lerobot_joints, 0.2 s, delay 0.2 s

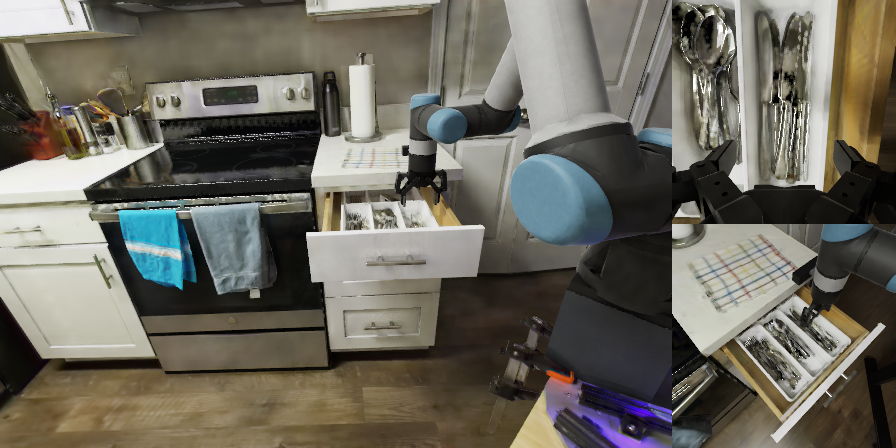R joints -213 -57 118 -150 -90 10, 512 -172 -62, -1 0 -100, -68 -73 1, 85. Camera -9 607 355, 67 -58 -46, -67 -74 -6
{"j1.pos": -212.8, "j2.pos": -57.0, "j3.pos": 117.6, "j4.pos": -150.3, "j5.pos": -90.1, "j6.pos": 10.3, "grip.pos": 100}

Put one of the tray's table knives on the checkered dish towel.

{"j1.pos": -213.0, "j2.pos": -53.9, "j3.pos": 117.5, "j4.pos": -153.4, "j5.pos": -90.1, "j6.pos": 11.6, "grip.pos": 32}
